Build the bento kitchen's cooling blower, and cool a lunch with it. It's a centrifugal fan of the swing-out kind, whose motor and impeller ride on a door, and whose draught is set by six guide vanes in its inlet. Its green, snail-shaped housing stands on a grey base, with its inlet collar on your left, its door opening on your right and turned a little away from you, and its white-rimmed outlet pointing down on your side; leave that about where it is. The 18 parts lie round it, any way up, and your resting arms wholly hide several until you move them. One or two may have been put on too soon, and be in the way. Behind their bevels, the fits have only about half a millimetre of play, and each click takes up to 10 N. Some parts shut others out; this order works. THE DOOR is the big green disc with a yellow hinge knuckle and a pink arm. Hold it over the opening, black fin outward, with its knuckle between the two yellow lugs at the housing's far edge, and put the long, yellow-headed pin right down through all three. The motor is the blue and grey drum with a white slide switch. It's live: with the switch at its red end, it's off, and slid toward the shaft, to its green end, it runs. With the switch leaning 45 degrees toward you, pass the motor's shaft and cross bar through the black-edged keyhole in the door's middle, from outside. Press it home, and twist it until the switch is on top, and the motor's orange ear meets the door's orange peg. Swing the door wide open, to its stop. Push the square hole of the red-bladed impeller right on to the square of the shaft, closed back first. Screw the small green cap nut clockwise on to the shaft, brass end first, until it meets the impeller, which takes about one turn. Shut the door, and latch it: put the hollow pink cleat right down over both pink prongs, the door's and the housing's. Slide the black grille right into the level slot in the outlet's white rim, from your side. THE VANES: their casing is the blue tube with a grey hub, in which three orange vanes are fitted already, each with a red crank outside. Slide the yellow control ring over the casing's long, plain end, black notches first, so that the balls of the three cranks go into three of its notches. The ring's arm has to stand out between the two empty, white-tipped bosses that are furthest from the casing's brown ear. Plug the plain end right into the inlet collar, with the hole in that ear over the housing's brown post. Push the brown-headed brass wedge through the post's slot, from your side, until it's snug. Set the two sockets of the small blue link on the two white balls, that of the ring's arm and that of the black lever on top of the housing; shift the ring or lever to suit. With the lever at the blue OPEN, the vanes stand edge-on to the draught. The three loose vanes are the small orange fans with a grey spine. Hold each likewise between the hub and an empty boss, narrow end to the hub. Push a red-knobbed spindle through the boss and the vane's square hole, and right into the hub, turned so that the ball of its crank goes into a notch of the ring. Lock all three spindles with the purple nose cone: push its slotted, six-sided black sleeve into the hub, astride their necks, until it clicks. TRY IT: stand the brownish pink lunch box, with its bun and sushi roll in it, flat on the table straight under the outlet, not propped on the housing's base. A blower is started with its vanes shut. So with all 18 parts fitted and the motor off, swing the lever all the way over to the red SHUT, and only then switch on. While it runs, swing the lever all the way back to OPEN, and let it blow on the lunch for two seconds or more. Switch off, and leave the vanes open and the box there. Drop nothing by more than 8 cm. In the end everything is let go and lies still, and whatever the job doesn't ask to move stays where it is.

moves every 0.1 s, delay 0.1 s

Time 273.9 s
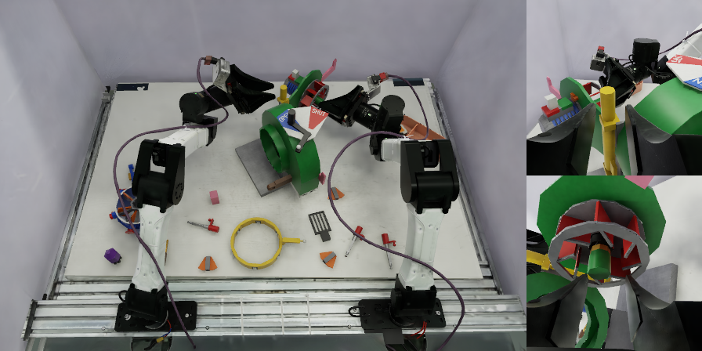C559 R538701434424499564533585540040 L503672423594468510510500401031

R503494498549500457500
R502494499532500472500
R503494500517500484500
R504495499509501491500
R504494498505501494500
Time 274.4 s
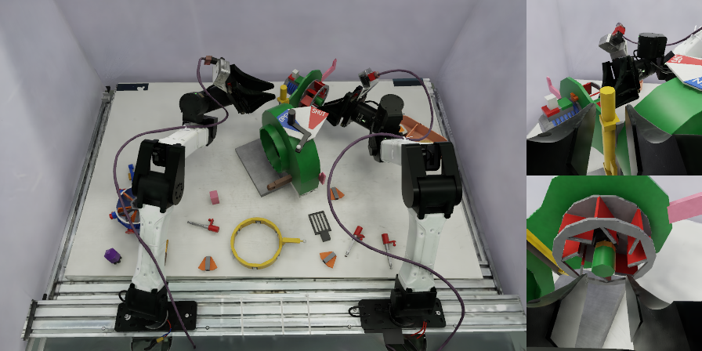C559 R538701434422499563558540571040 L503672423594468510510500401031

R503493498503501496500
R503492498502500497500
R502492499
R502497499
hold
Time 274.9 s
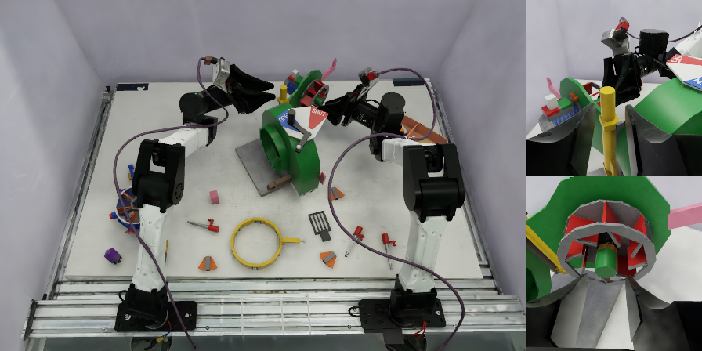C559 R538699434423500564560534573040 L503672423594468510510500401031

R501502500
R501502500
hold
hold
hold
hold
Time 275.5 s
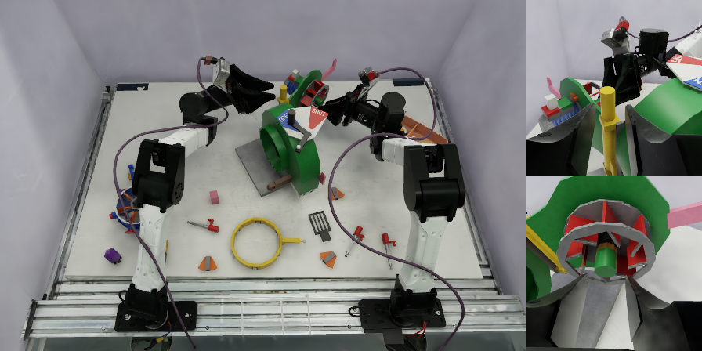C559 R539699434423501564560534572040 L503672423594468510510500401031

hold
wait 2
R499500501494501506500
R498499501487503512500
R498499502483503515492
R497499502482504516492
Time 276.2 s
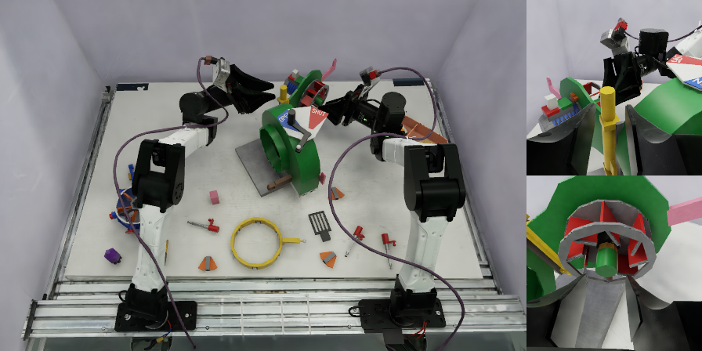C559 R539699433423501564558542570039 L503672423594468510510500401031

R496500505488503511494
R496501507493503506500
R494501508497502503500
R492502509
R492502509
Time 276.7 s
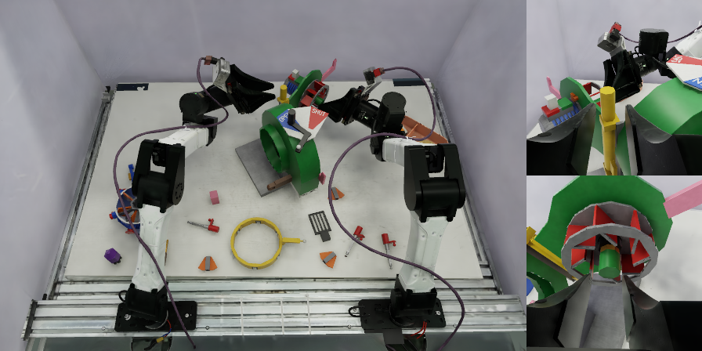C559 R538698433425500566555555563033 L503672423594468510510500401031

R493503508
R494505507
R494505506
R494505506
R494505506
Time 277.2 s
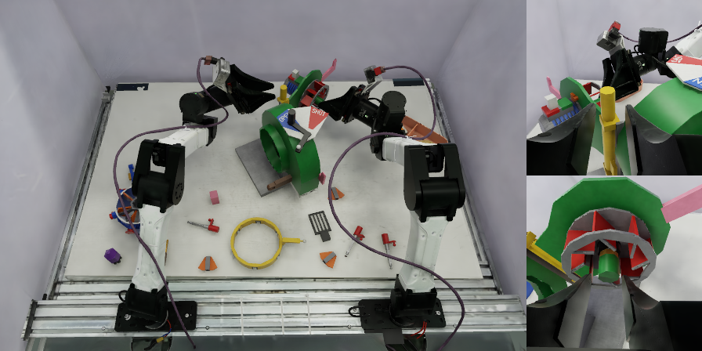C559 R538697434425500566555555563033 L503672423594468510510500401031

R495505505
R497504503
hold
hold
hold
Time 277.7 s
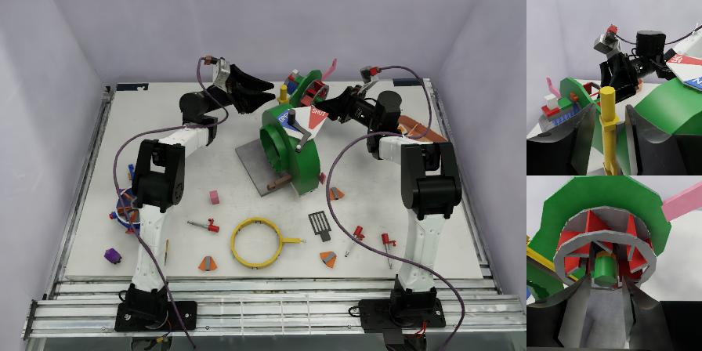C559 R537699436425501566555556562033 L503672423594468510510500401031

hold
hold
R500499499501500500467
R500499499501499500467
R500499499501500500479
R500499499501500500478
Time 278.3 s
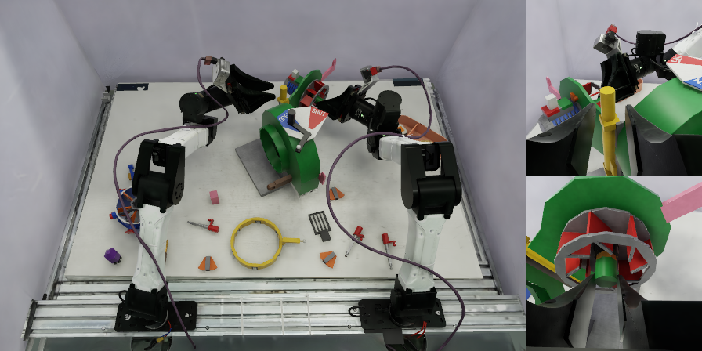C559 R537699436425500567555556562023 L503672423594468510510500401031

R499500499500499500478
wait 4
R499500500494500505490
R500500501488500511490
R500501501483500515490
R500501501480500518490
R501501501479500519490
R501501500478500520490
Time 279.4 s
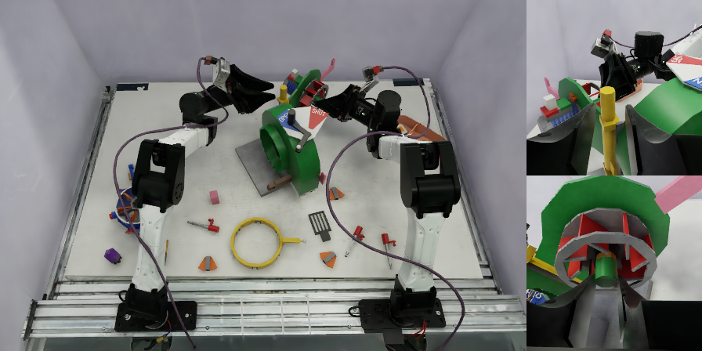C559 R536699436426501567548571552023 L503672423594468510510500401031

R501501500478499520490
R501501500478499520490
R501501500478499520490
R501501499478499520490
R500501499478499520490
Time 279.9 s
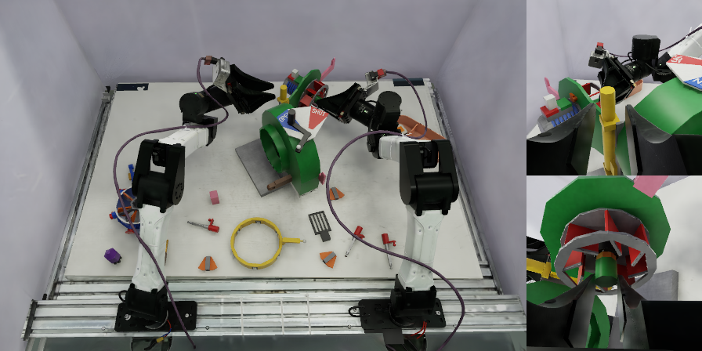C559 R536699436426501567529590531023 L503672423594468510510500401031

R500501500478499520490
R500501500478499520490
R500501500478499521490
R500501500478499521490
R500501499478499520490
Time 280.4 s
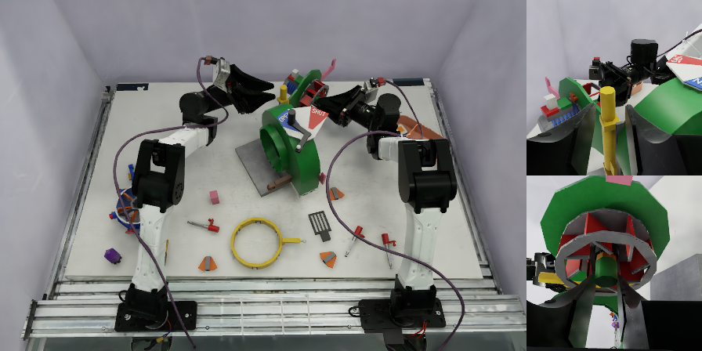C559 R536699436426501567507599507023 L503672423594468510510500401031

R500501499478499520490
R500501499478499520490
R500501499478499520490
R499501499478499520490
R500501498484500515490
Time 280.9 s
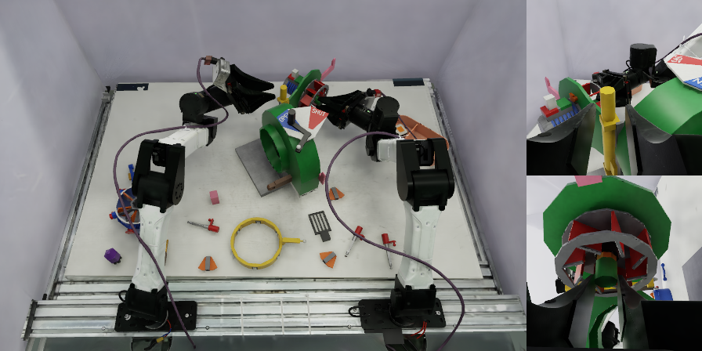C559 R536700436425501566485597481023 L503672423594468510510500401031

R500501498490500509490
R501500498496500505490
R500501498498500503490
R500500498
R500500497
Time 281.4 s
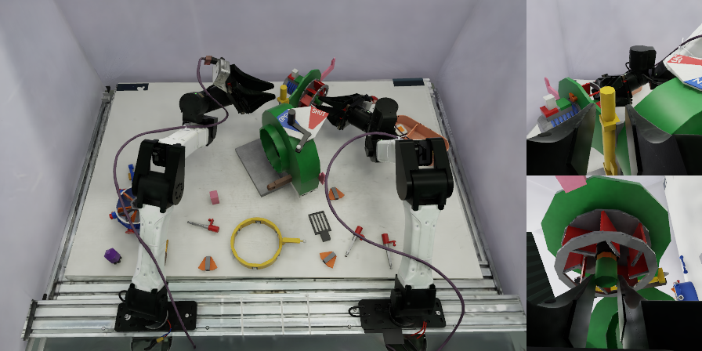C559 R536700436424501566475592470023 L503672423594468510510500401031

R501500498
R500500498
hold
hold
hold
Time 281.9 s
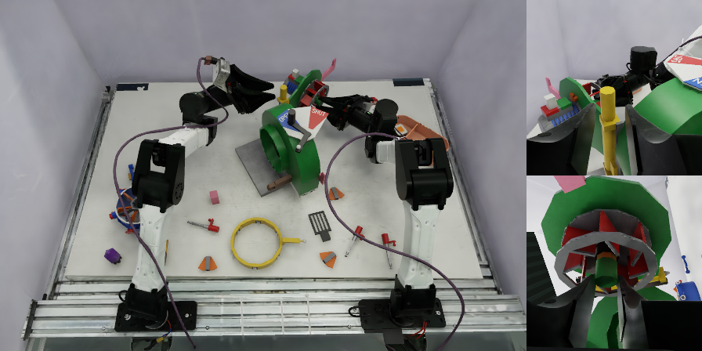C559 R536700436425501566474592470023 L503672423594468510510500401031

hold
R501500499500500500514
R501500499500500500506
R501500498500500500508
R501501498
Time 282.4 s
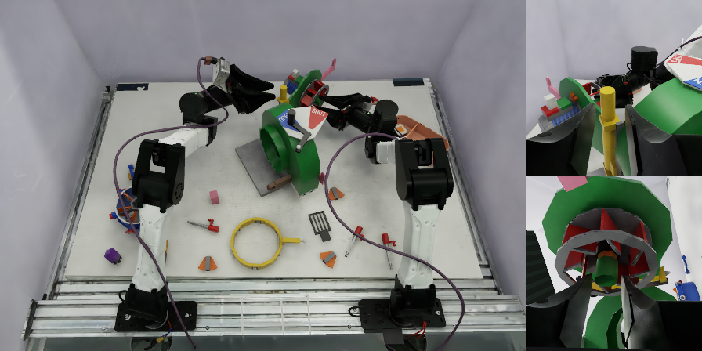C559 R536699436425500566474592471030 L503672423594468510510500401031

R503501497
R505500496
R507499495499500500510
R509496494499500501510
R509495495499500501507
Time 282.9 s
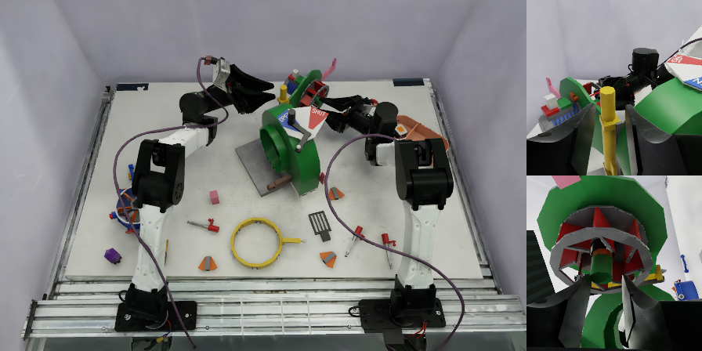C559 R536701434425500566474592470036 L503672423594468510510500401031

R509492498517501485500
R508492499534501470500
R507492500549502456500
R507491500556502449500
R505492501560502445500
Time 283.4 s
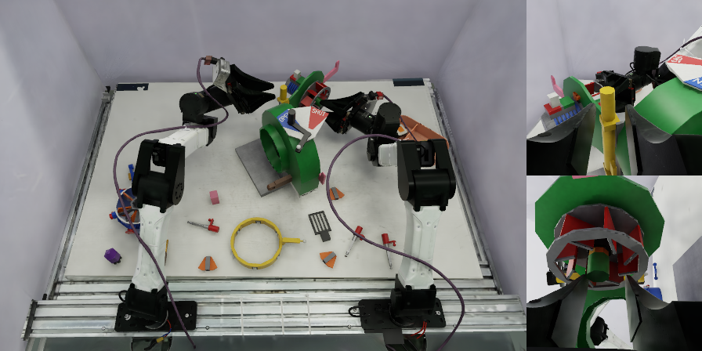C559 R537701433425499566496600497039 L503672423594468510510500401031

R505493501562502443500
R505494502562502442500
R504496501562502442500
R504497501545501457500
R502497501528501472500
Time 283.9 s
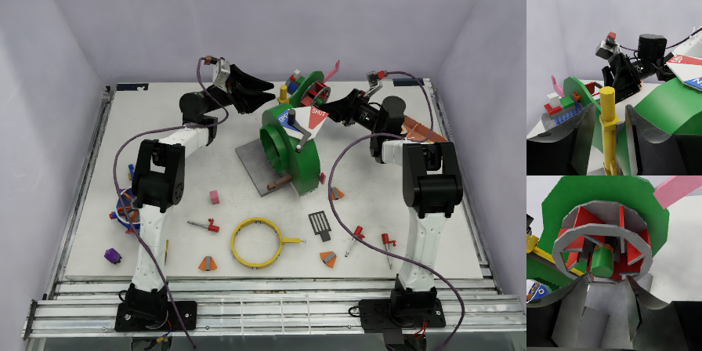C559 R538700433425498566550563560039 L503672423594468510510500401031

R504498502514502484500
R504498501506502491500
R504496501503502495500
R504494500501502497500
R503494500
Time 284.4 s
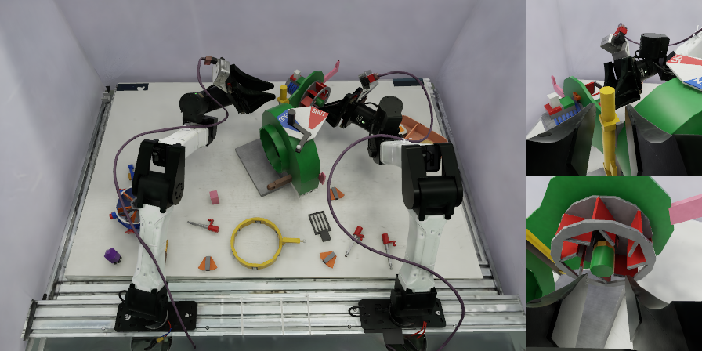C559 R538701433424499565559541570039 L503672423594468510510500401031

R502495500
R502499501
R501503501
R501503501
R501502500
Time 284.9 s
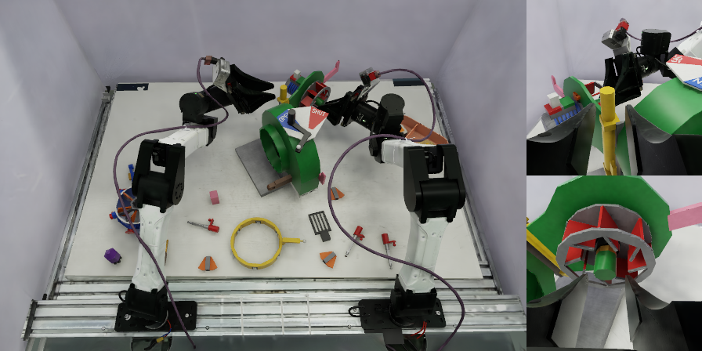C559 R538699433425500566561539569039 L503672423594468510510500401031

hold
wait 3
R501501501506503495500
R502500502511506489500
R500499501515507486493
R496492500517506485493
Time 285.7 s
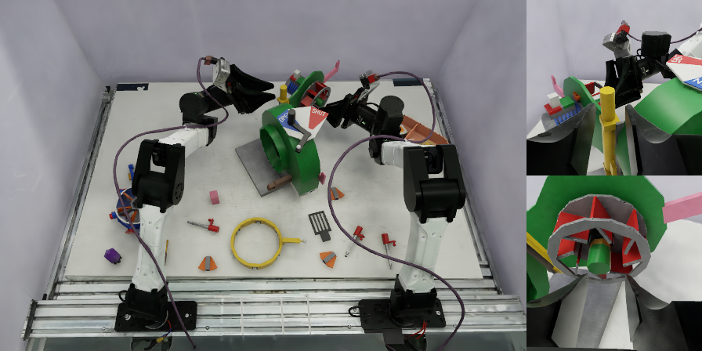C559 R540702434427502568564536568039 L503672423594468510510500401031

R493487501514503489494
R490487502510501494500
R492489504506500497500
R492491504505500498500
R494491504504500498500
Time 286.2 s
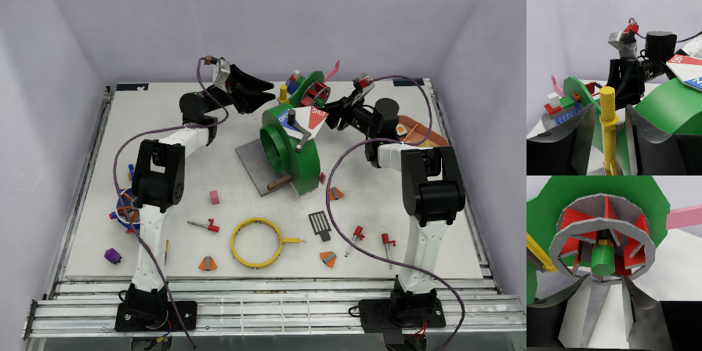C559 R538701433429502571569523568033 L503672423594468510510500401031

R494491504504500498500
R495491504504499499500
R495490504504499499500
R495490504504499499500
R495490504504499499500
R495490503504499499500
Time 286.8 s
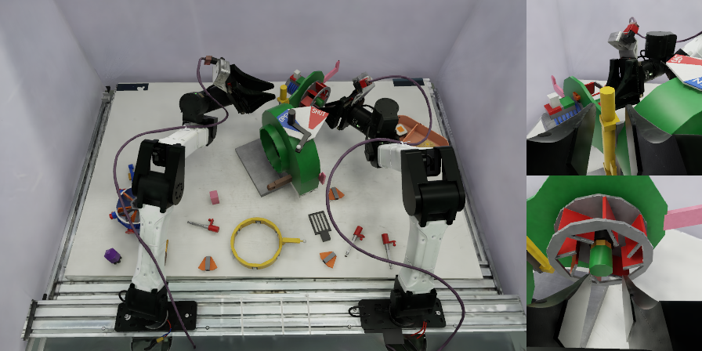C559 R538701434430502571570522568033 L503672423594468510510500401031

R496492503503499499500
R498497501
R500499501
hold
R501501500499500500468
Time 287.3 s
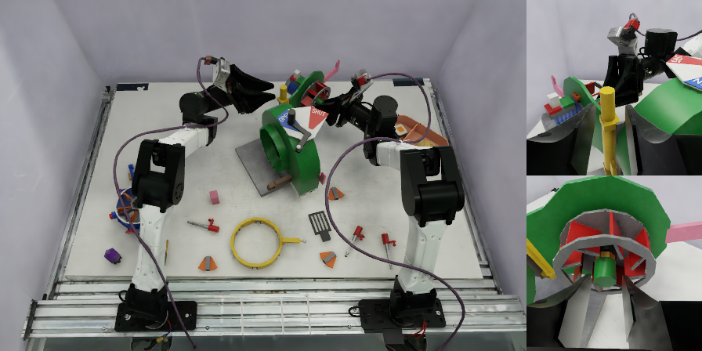C559 R537698435429500571570519569033 L503672423594468510510500401031

R501501500499500501468
R500501500499500501479
R500501499500500501479
R499501499500500501479
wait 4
R500500500497500503490
R500500500494500506490
R500500500492500508490
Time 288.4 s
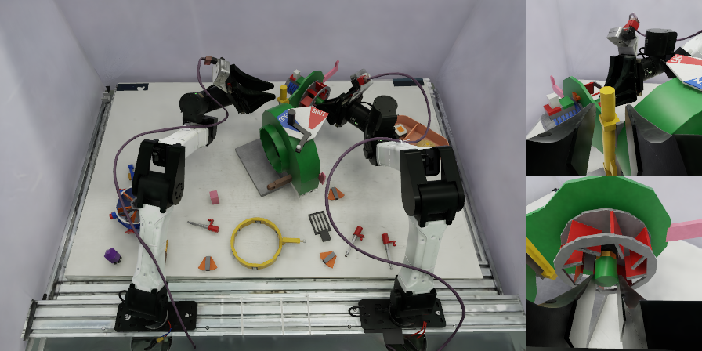C559 R537699435429501571569521569022 L503672423594468510510500401031

R499501500491499510490
R499501500490499510490
R499501501490499511490
R500500502490499511490
R500500502490498511490
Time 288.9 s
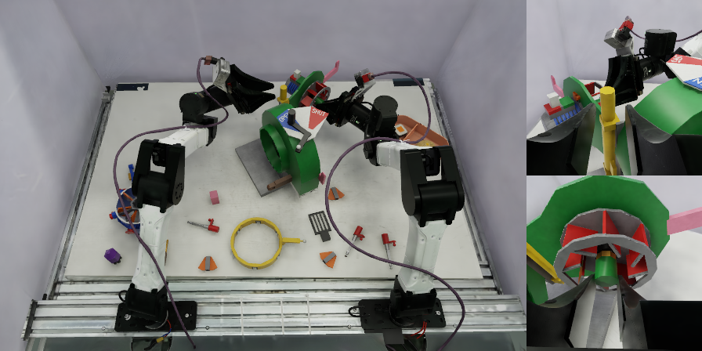C559 R537699434431501572568535565022 L503672423594468510510500401031

R499500502490498511490
R499500502490498511490
R500500500500500500490
R500500500500500500490
hold
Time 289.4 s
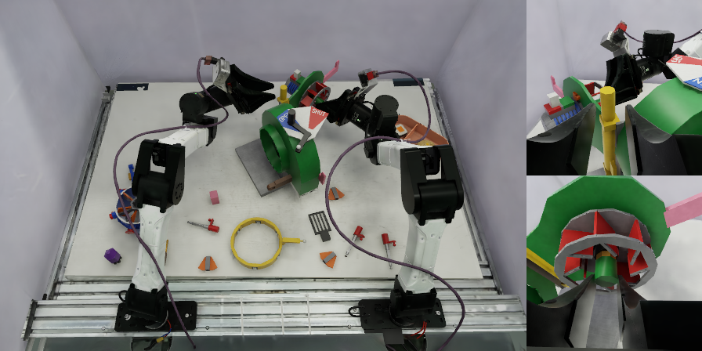C559 R536699435431501572564547561022 L503672423594468510510500401031

hold
R500500499498499502490
R500500499495499505490
R499501499493499507490
R500501500491499510490
R500500500490499511490
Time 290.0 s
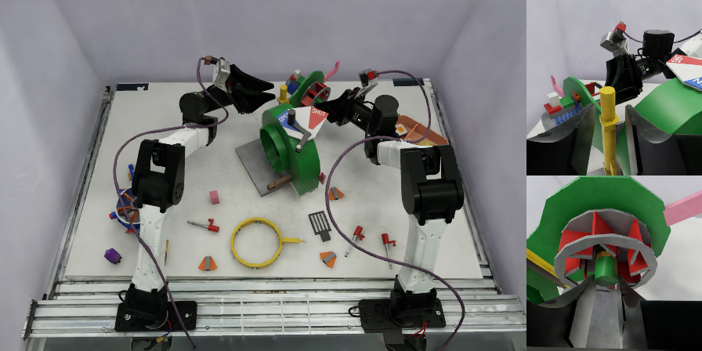C559 R537699434431501572563550559022 L503672423594468510510500401031

R500500501489499511490
R500501501489499511490
R500501502489499512490
R499501502489498512490
R499501502489498512490
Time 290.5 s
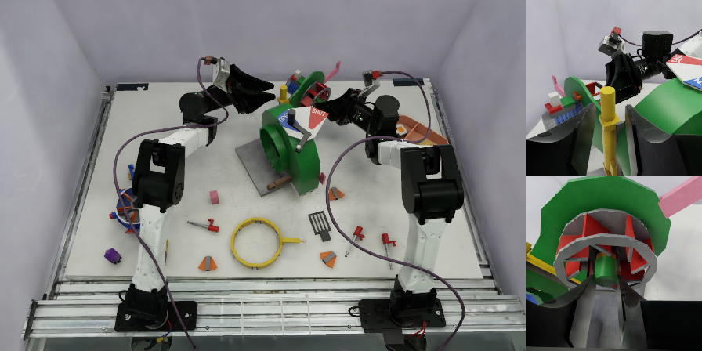C559 R537699434431502573557564552022 L503672423594468510510500401031

R499501502490498511490
R500501501490498511490
R500501501490498511490
R500501501490498512490
R499501502490498512490
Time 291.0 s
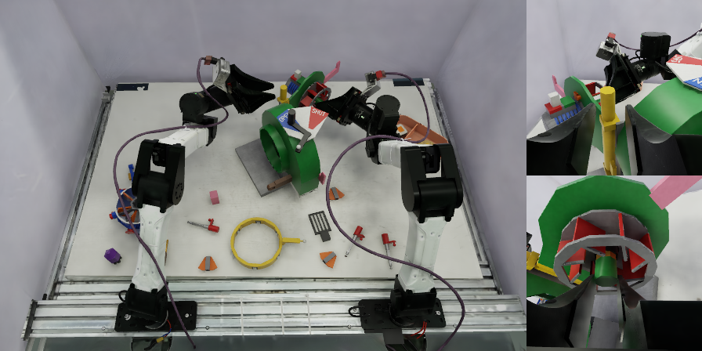C559 R537699434431502572548576544022 L503672423594468510510500401031

R499501502489498512490
R500500500500500500490
R500500500500500500490
hold
hold
